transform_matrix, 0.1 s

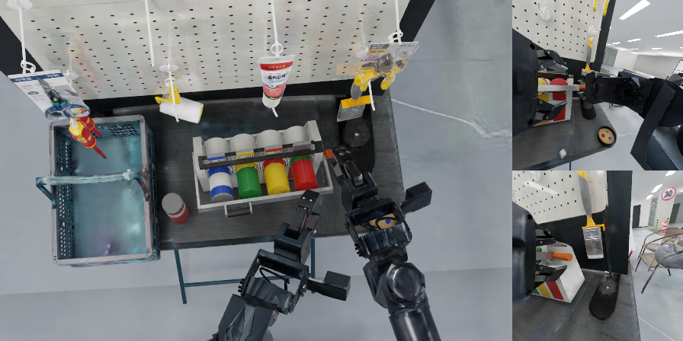R 625 -174 180, 86 31 -41, -42 -5 -91, 40. L 522 -110 229, 82 -44 -36, -42 -5 -91, 65. Camera 280 4 1603, 22 -1 -97, -4 -100 0
right matrix: 0.301 -0.419 0.857 0.625 -0.949 -0.048 0.310 -0.174 -0.089 -0.907 -0.412 0.180; gripper: 0.040
left matrix: -0.386 -0.417 0.823 0.522 -0.896 -0.045 -0.442 -0.110 0.222 -0.908 -0.356 0.229; gripper: 0.065

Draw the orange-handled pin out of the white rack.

right matrix: 0.297 -0.420 0.858 0.640 -0.951 -0.052 0.304 -0.173 -0.083 -0.906 -0.415 0.176; gripper: 0.035
left matrix: -0.385 -0.416 0.824 0.522 -0.896 -0.048 -0.442 -0.110 0.223 -0.908 -0.354 0.229; gripper: 0.064
